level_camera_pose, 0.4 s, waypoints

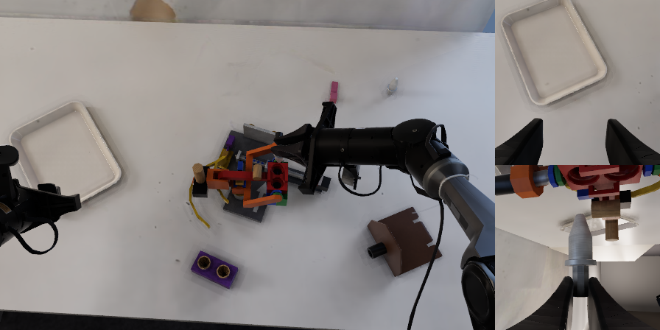R 46 683 356, -83 50 26, -30 -1 -95, 10. L -328 631 249, -7 82 56, 99 1 11, 47. Camera 873, -2 90 43, 100 2 0
R512671339417550526470499405010 L418658312493582556599501511047

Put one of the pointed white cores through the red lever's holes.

R512676339417550525469496405000 L417656312492580559599502510046
